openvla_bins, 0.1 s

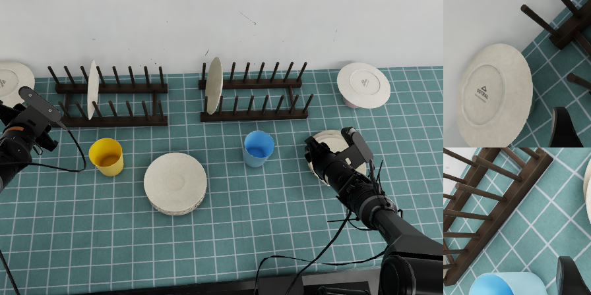R 222 13 888, -13 -32 94, 59 74 34, 27. L -428 -77 847, -19 -44 88, 65 61 45, 32. Camera 910, 9 -42 -90

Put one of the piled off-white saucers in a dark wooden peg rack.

136 136 128 129 124 138 71 124 129 128 128 121 134 84
